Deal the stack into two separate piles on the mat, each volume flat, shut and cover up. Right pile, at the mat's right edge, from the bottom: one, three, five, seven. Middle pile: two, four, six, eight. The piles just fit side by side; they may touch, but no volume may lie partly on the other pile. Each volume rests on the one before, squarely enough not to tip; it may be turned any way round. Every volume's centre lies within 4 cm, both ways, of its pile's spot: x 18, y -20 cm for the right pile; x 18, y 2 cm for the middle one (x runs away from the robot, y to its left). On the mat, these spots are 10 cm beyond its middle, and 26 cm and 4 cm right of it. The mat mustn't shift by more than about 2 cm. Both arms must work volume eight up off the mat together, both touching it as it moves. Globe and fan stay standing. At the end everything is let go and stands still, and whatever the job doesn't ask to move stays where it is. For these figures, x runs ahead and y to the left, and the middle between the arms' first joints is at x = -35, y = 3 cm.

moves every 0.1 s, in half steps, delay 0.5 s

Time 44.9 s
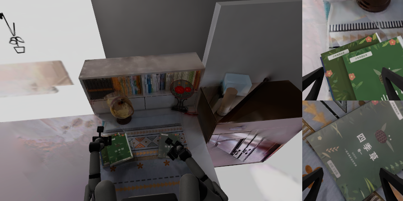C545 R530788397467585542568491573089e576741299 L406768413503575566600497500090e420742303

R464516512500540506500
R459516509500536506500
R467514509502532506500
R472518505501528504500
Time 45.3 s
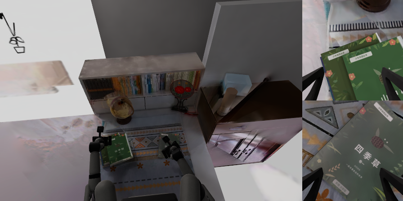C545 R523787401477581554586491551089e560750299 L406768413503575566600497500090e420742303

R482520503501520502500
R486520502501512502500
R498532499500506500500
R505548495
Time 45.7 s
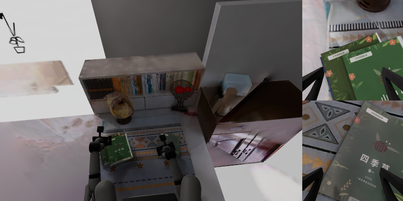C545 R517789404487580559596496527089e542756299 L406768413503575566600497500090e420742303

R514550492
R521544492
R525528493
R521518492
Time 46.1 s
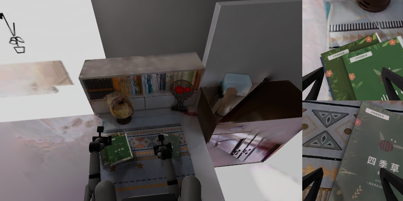C545 R513791405490578561598498518089e532757298 L406768413503575566600497500090e420742303

R531512492498498499500
R541510491498494501500
R556506492499490498500
R566508491499488496500
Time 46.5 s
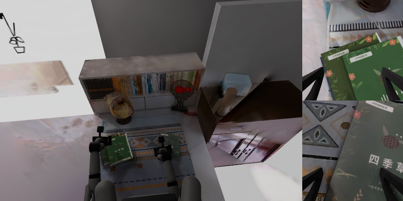C545 R515798405492579561598497518089e533758297 L406768413503575566600497500090e420742303

R558510491499488496500
R550510493499492496500
R519474495
R499440496
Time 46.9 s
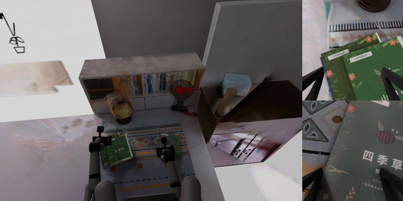C545 R521798404488579560598498522090e539758295 L406768413503575566600497500090e420742303

R492450502
R493478506
R497506497
R497510495
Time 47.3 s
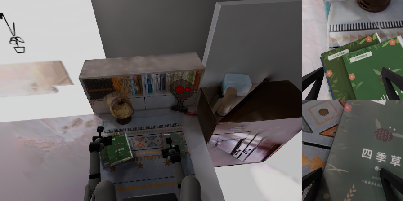C545 R529798402486580559596497528090e547757295 L406768413503575566600497500090e420742303

R497510495
R496510493
R498508494
R499506496
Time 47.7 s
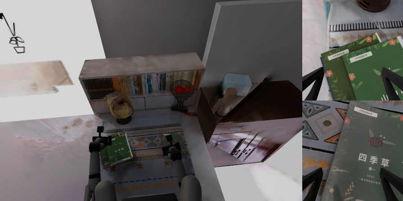C545 R529789404486578560596496527090e547756296 L406768413503575566600497500090e420742303

hold
hold
hold
hold
R478492485506492490500
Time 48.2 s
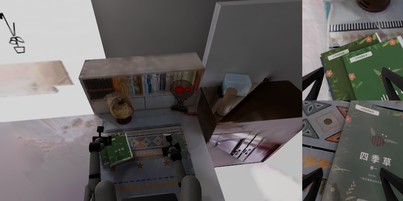C545 R529790403486579560596496528090e547756296 L406768413503575566600497500090e420742303

R453482471514484482500
R443474465519480478493
R455474470519482477493
R454474473519482477492
R450472474519482478500
R452474475521484478494
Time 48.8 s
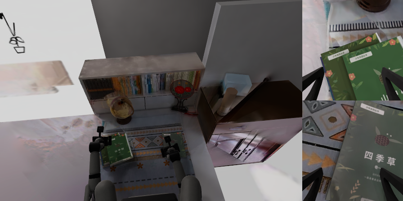C545 R522790399485578561594491534090e549756294 L406768413503575566600497500090e420742303

R451476478521482478500
R447476481521482478494
R448476485521482476500
R447478489521482476494
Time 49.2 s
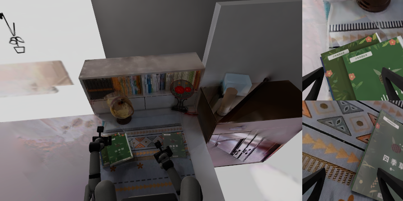C545 R510786392488573567586473544079e552756289 L406768413503575566600497500090e420742303

R449482488521482476500
R448484491521482478494e486498510
R447484493521482478500e479502508
R437490490518480481500
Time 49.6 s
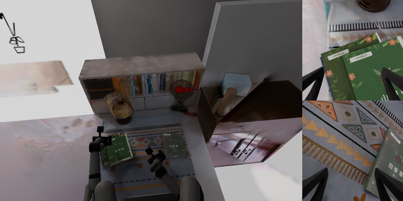C545 R498783386489566574574456551071e555754290 L406768413503575566600497500090e420742303

R432496487516478481500
R439488497520482480500
R440484499522482480500e470500518
R437486496522480480495e466502513
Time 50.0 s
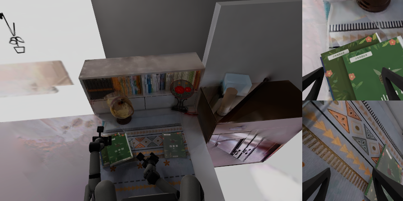C545 R488781383490557582558436551064e554753293 L406768413503575566600497500090e420742303

R434496492518480481495
R431500489517480479495
R435494496520480480500
R434490499520480480500
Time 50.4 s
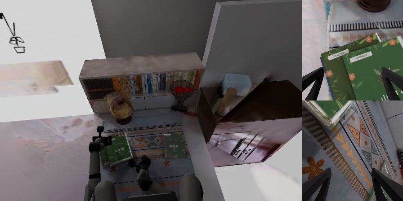C545 R475781378486550586540424551064e549752297 L406768413503575566600497500090e420742303

R435494498520480480500
R438496500518482483500e458496515
R447498502514486484500e463498508
R454500498509488487500
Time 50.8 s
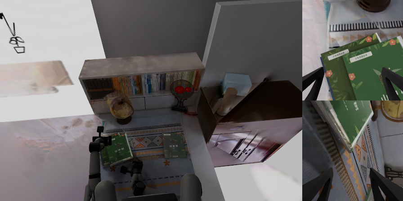C545 R461783375480543588521414547057e543752301 L406768413503575566600497500090e420742303

R470498495505492495500
R480498503505494497495
R479498506507494494495
R476496504507494494500
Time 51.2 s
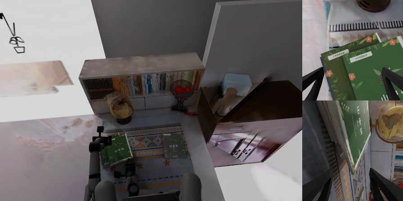C545 R451784374475535590503407537057e536750305 L406768413503575566600497500090e420742303

R478492502507494496500
R483494505505494497500
R483496505505494495500
R483496505505494497500
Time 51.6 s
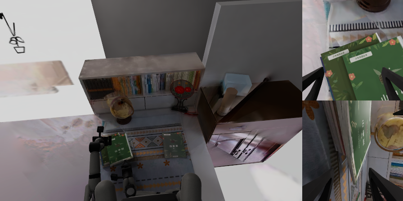C545 R446786373472534590497406535052e532750306 L406768413503575566600497500090e420742303

R482494503505496497500e491502496
R486494504503496497500
R492500500
R497500503
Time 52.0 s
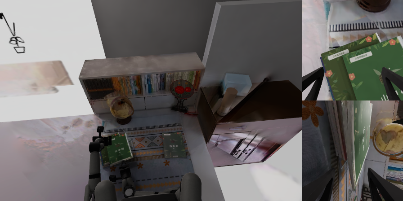C545 R443786372471532590493405532052e530750307 L406768413503575566600497500090e420742303

R499500504
R499500504
hold
hold
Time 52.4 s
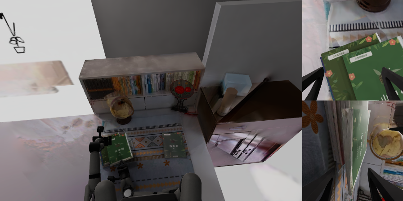C545 R440785372469530590490405529052e529749307 L406768413503575566600497500090e420742303

hold
R501498504
hold
hold
hold
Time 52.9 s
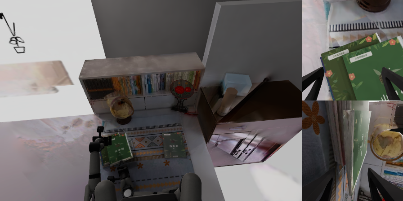C545 R440785372468531590490405529052e529749307 L406768413503575566600497500090e420742303

R491500527
R481500555
R482496556
R482490542
R489492520501500502487
R498490509500500500487
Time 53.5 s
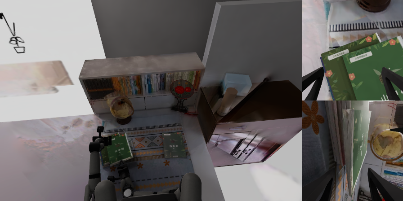C545 R439786374468531589490405529052e527749308 L406768413503575566600497500090e420742303

R499476502500500500481
R499464504502500499488
R496450501502500501481
R496448501502500501488
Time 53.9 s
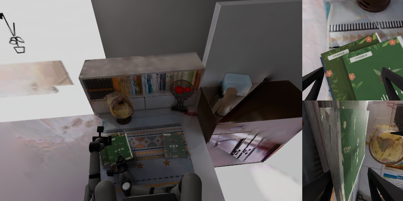C545 R436785383468530590490405529045e524748311 L406768413503575566600497500090e420742303

R496446501502500501481
R498448501502498501488
R499452498500498500491
R501456496502500499491
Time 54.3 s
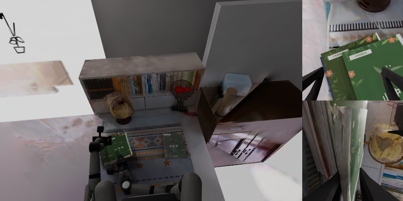C545 R437780383469532590489405530020e525746313 L406768413503575566600497500090e420742303

R499464498502500501492
R496474501
R498484499
R498488499
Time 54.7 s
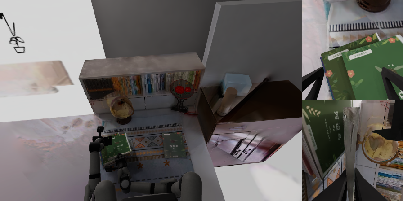C545 R436771384469532589490405531010e526744317 L406768413503575566600497500090e420742303

R496488499
R495486497
R496486499
R498488501
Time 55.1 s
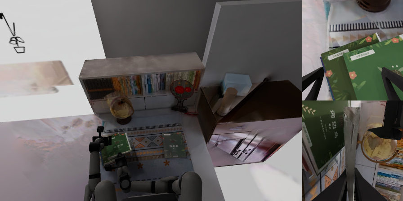C545 R437769384469533589489406532010e527742319 L406768413503575566600497500090e420742303

R499492502
R498496501
hold
hold
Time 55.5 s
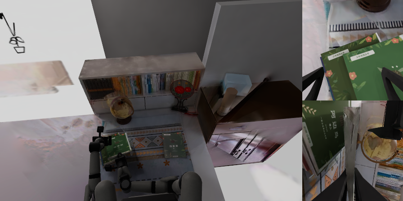C545 R436768383469533589489406531010e527742319 L406768413503575566600497500090e420742303

hold
hold
hold
hold
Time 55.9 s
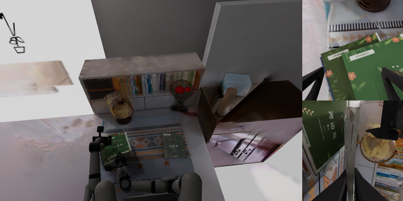C545 R436767384469532589490405530010e528742319 L406768413503575566600497500090e420742303

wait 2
R532502504500504500492
R562502507500510500492
R579504510501512498492
R577506511501510498492
R575502511500510500492
R570500513500510500492
R572502516499510498492
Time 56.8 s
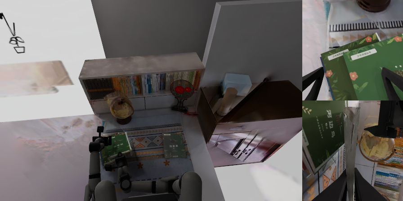C545 R441767384471531590492405530010e531742318 L406768413503575566600497500090e420742303

R574504516500510500492
R562504515500510500492e539506482
R561516511498508499492
R563526504496506499492
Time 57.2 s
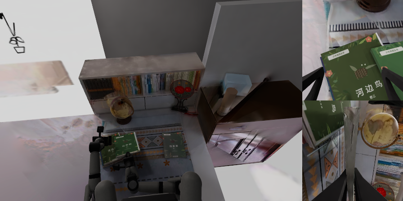C545 R455768385477532592493405531010e540743317 L406768413503575566600497500090e420742303

R559530505496506499492
R562534509498506499492
R556538508496504501492
R552534507496506501492
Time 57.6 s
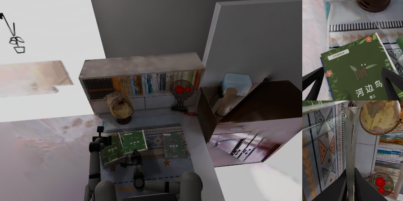C545 R467767388483529594495404528010e548743315 L406768413503575566600497500090e420742303

R547538504496506501492
R535538501499504502492
R530536503
R518534499496504499492 Le489494497
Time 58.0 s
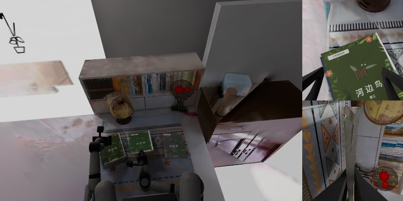C545 R478773390487530594496405530010e554744310 L406768413503575566600497500090e420742303

R510530497 Le489494497
R506520500
R503514497499502502514
R503514489498502501508
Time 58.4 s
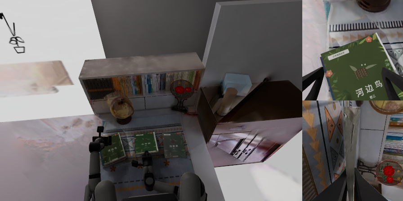C545 R486779390490530595497405530010e557746306 L406768413503575566600497500090e420742303

R503520487498500501521
R504532482496500501514
R505540486496500499524
R505546488496500499517
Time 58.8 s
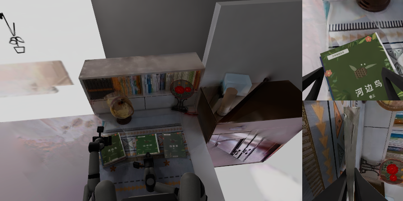C545 R487782390492531595497405530010e557747304 L406768412503575566600496500090e419741303

R503538495496500501523 L484520510500486500500
R503532497494500502516 L466542519500472500500
R502522499494500502509e491512480 L481534513501480498500
R502520499e490512478 L480526509501484498500e518502512
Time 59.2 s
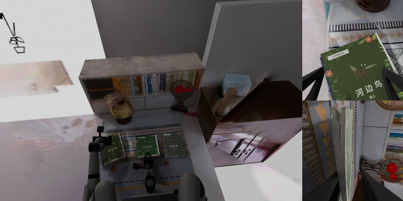C545 R487785388492529595497404529038e556748302 L406768413503575566600497500090e420741303

R503524495494502500500 L471524514502480499500e517498518
R500524494494500500500 L471530514499480498500
R503520497494500500500 L490518509499490498500
R503518497494500500500 L490508509502490499500
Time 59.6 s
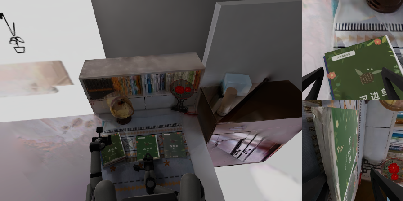C545 R487789388491528596497404528061e555750299 L402775415496575565599496511090e423742306

R504516499 L481510507502488499500
R504518499 L484512508500488500500
R504518499e495508483 L486514504498490501500
R503516497e495508481 L491508504500492500500
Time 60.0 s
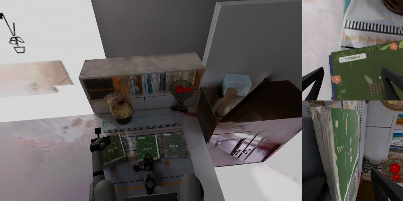C545 R487790388492529595498404528061e553751297 L398780417489575565598496521090e427742308

R503518495494500500500 L489504505502494501500
R501514496494500502500 L488506503501494502500
R501512498494500502500 L490508501
R501512498494500502500 L490506503500494500500
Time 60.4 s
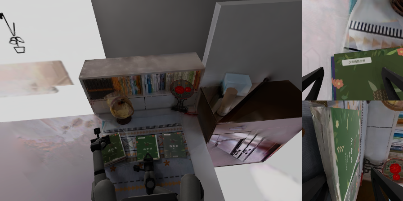C545 R487791388491528596497404528061e553752297 L395782418484575564596496528090e429742311

R501512498 L490504503e520500511
R501508498 L494502502e517502508
R502504499 L505500503
L504500501
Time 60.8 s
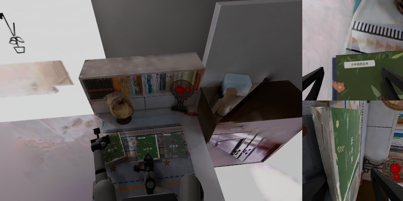C545 R487792388492528596497404528061e552753295 L394783419482575564595496531090e430742312

hold
hold
hold
hold
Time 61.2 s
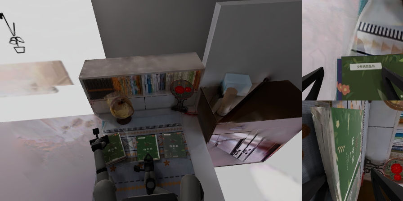C545 R487792387492530595497405530061e552753295 L392784419479574564594498534090e432741313

hold
hold
R501504498
R501508496
R501508496
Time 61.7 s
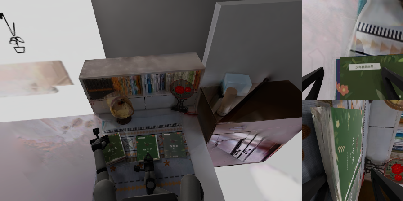C545 R487793387491530595498405530061e552753295 L392784420479574564594497533090e432741313

R499508496
R501508498
R501508498
R501508496
R501508496
R501508498
R501508498
R501508498
R501506498
R501506498
R499506498
R499506498
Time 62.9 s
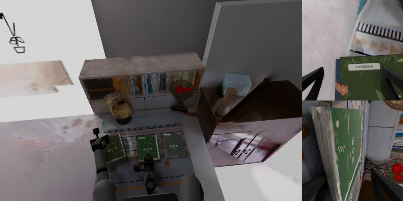C545 R487792387491529595498404529061e552753294 L392783420480574564594497533090e432741313

R501506498
R499506498
R499506498
R501506498
R501506498
R499506498
